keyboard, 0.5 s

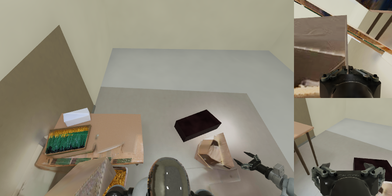R 655 962 331, -36 56 75, 89 -3 46, 101. L -501 1108 131, -23 -27 93, -87 48 -7, 3. Camera 1180, 2 75 66, 100 -2 0

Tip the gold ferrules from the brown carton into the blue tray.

L> a5 r7 w3 k3 l2 x3
